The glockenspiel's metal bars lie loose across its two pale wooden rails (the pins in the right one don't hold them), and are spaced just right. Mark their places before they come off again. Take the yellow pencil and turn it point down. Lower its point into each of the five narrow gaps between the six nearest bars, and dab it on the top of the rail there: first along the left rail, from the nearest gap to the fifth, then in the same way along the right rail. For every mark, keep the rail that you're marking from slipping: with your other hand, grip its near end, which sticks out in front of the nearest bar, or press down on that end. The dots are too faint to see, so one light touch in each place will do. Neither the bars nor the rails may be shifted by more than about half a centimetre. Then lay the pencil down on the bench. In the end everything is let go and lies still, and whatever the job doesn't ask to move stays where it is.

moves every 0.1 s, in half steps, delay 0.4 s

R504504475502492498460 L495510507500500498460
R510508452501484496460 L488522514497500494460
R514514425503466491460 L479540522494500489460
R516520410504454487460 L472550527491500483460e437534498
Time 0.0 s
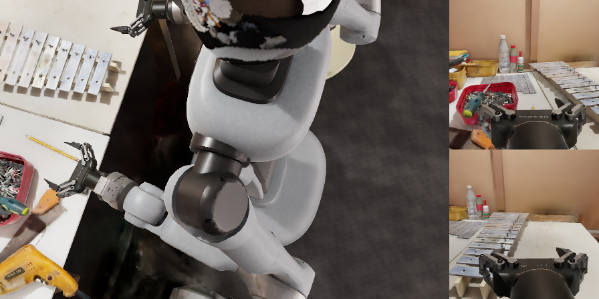C579 R421757396405529514515501599102e582731376 L388757293413528540541498591102e535731220

R511522421508452485460 L470552529491500479472e420538497
R507520430506452487460 L469550531488500478484
R499520441506450489465 L470550529488500476500
R498528448508450487478 L470546527488500476500e401528500
R491530457508452487493 L471546521488500476500e337486419
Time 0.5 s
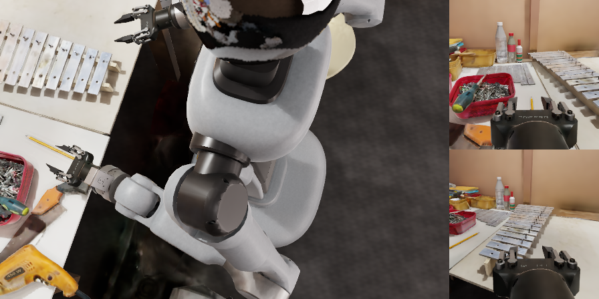C579 R423761380407536490488499599042e583728386 L384766297416539538541498591044e526736221

R489532457506452487500 L471546519486502476500
R485532468506460489500 L473542510485502480500
R482530477505468491500 L475534510490502485500e380466471
R485524484503478493500 L483528507492502489500e422474484
R487520492503486495500e456500527 L484518501493500493500
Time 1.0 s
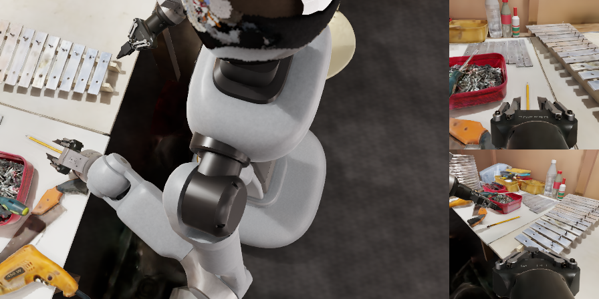C579 R424767363425547453446498584000e570727409 L378779304427560533540497592035e499741217

R491512497502494498500e477498518 L494510501
R496504501 L496504499e491494495
hold
L495500497
hold
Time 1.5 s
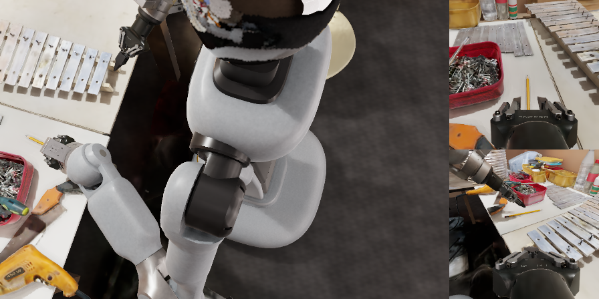C579 R421773358440553440429500570000e554729420 L374785306435570529541500591035e475735210

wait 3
L485510507
L472518515
L462532518e451490508
L459542519e442482505
L465542508
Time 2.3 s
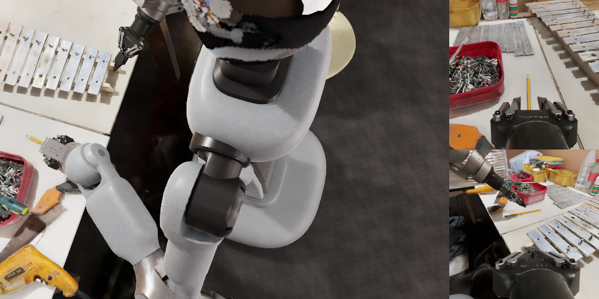C579 R421773358441553439429500570000e553728421 L373786307435571529541500591035e473734210

L479540507500502500500
L491528506e473484496
L494520501e468478491
L496508499
L500504500
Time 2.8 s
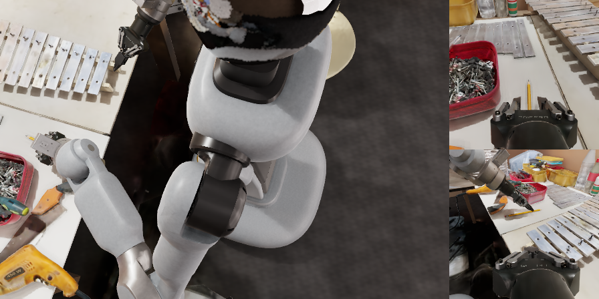C579 R421773358441553439429500570000e553728421 L364793311435570530541500591035e463733212

hold
hold
hold
hold
hold
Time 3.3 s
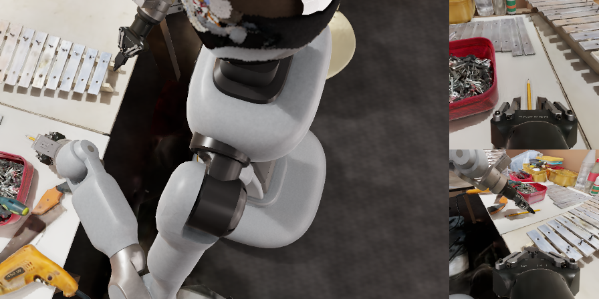C579 R421773358441553439429500570000e553728421 L363796311435570530541499591035e460730212

hold
hold
L502502500500500498466
L502504500500500498466
L502502500500500500476
L500500500500500500494e487488494
L500502500500500500494e487488494
L502502500500500500494
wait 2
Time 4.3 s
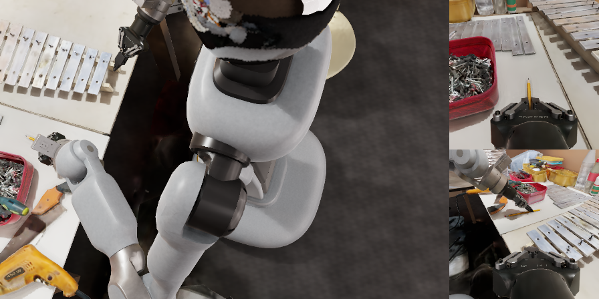C579 R421773358441553439429500570000e553728421 L363797311435570530541499591007e459730212

hold
hold
hold
hold
R500500498 L500484500
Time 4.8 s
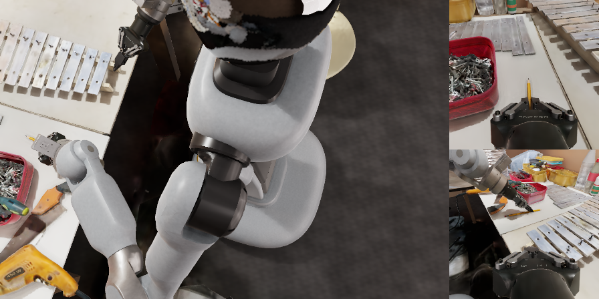C579 R421773358441553439429500570000e553728421 L363797311435570530541499591007e458729211

R497502496 L502468502
R495502495 L501438508487520508494
R493504493 L500414514474540516494e438426466
R490504491 L504406522465556524494e423402460
R490504491 L513410528460568527494
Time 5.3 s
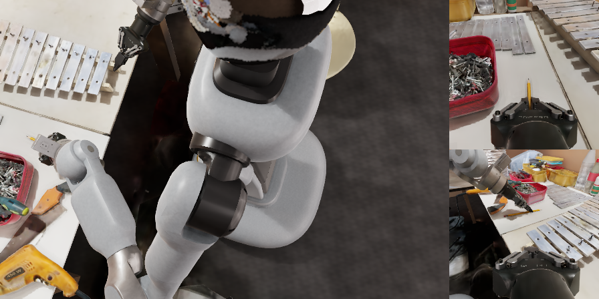C579 R420773358441553439429500570000e553729421 L364796311436571529541499591007e457727210

R490504491 L522426533460572527494
R492506491 L517430532460570529494e410342492
R492506491 L524446533460570529494e430364503
R492504491e489500506 L524448533463574532494
R492504491e489500506 L527458530465572532494
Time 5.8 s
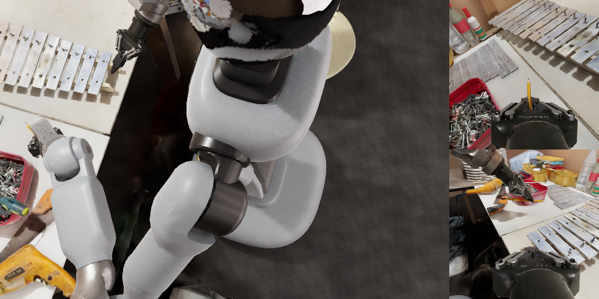C579 R419774356441553439429500570000e551730420 L367779315440571537573531561007e443708203

R493506493 L527462532467570532494
R493506493 L528466536467572534494
R493506493 L528468536469574533494
R493506493 L528472536471574535494
R491506493 L526474534474572537494
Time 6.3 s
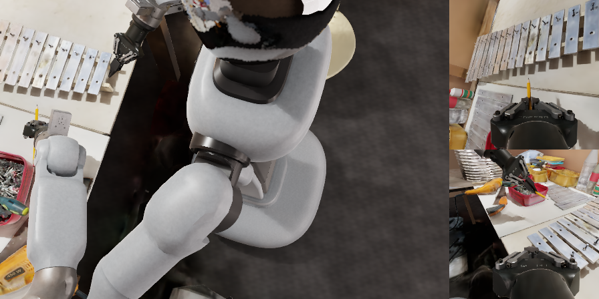C579 R417775354441553439429500570000e549731420 L373767322448570549578563492007e429680203

R490506491 L530482534476572536494
R492508491 L528482534478574538494
R493508493 L526486532480574540494e495486507
R493508493e490500504 L523488531482572541494e493492507
R493508493e491500506 L523492531486572541494
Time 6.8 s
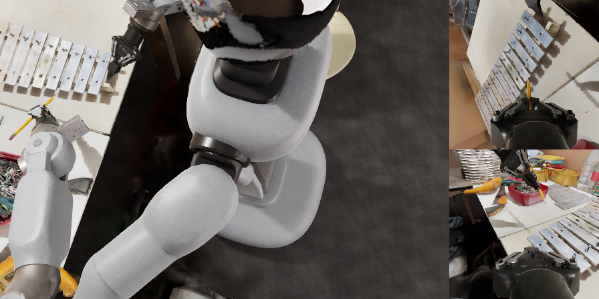C579 R415776352441553439429500570000e547732419 L381761331462571560529570435007e425668205

R497510494 L524492533486574541494
R498508498 L521494531488572540494
R498508498 L522496533493572542494
R498508498 L523502531495574541494e482500527
R500512498 L523504531495574541494e479502532
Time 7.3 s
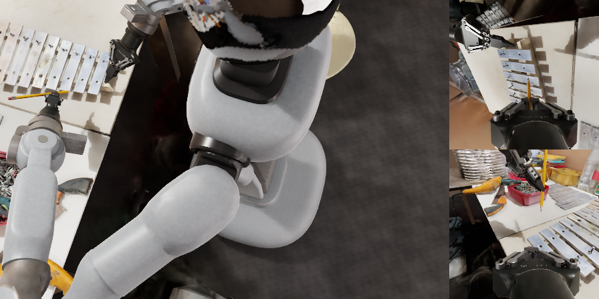C579 R414778351441553439429500570000e545733419 L389759339481570568456556430007e423663208

R500514498 L520506533501572540494
R500514498 L522510535502574540494
R500514500 L516514526504562536494
R500514500 L510512525505550530494
R502514500 L509514519503532518494
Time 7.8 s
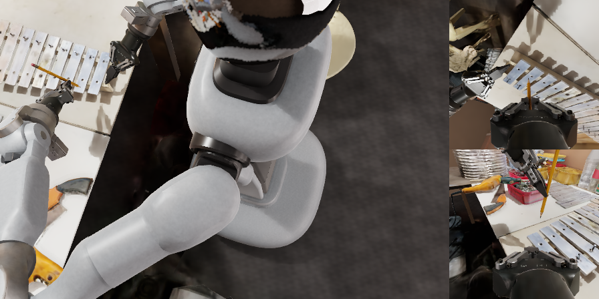C579 R413780351441553439429500570000e545733419 L398760347503571571406526477007e418661216

R502512500 L507512517502516510494
R502512502 L504508510499506504494
R502512502 L501502504
R504512501 L496496503e501508496
R504512501 L496496503e501508494
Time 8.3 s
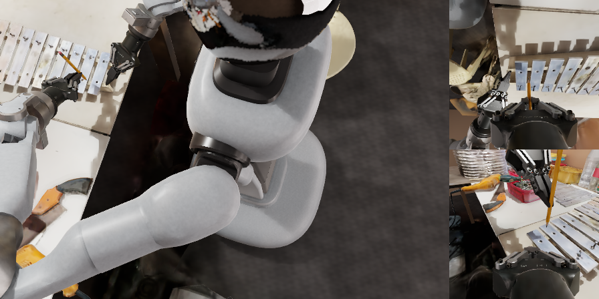C579 R413782351440552439429500570000e545734418 L403764353517571569402502522007e413660226

R504512501 L496496503
R504510501 L496496503
R504510501 L496496503
R504510501
R504510501
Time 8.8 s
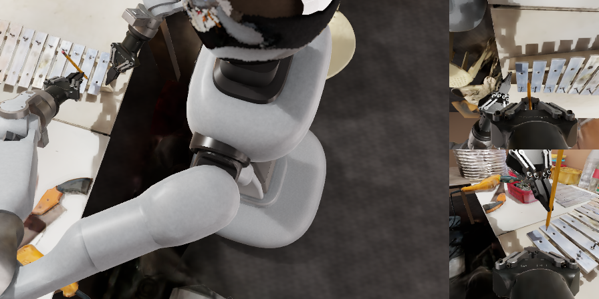C579 R413782350440552439429500570000e545734418 L403765354518571568403502523007e412661227

R504510501
R504510501
R504510501
R504510501
R504510501 L498506498
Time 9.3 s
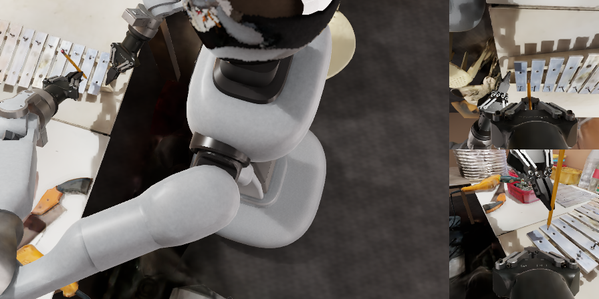C579 R413782350440552439429500570000e545734418 L403764354517571568403501524007e412661227

R504510501 L496510499
R504510501 L498518498
R504510501 L502524500
R504510501 L504528497
R504510501 L502524500
R504510501 L498520500
R504510501 L498518498
R504510501 L498510498
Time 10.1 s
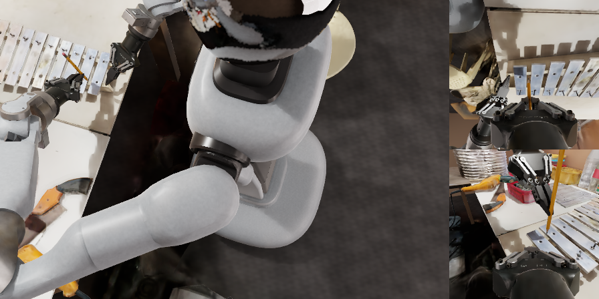C579 R413782350440552439429500570000e545734418 L403768354517571568403501524007e412663228

R504510501 L500508498
R504510501 L500508498
R504510501 L499508496
R504510501 L499508496
R504510501 L499508496
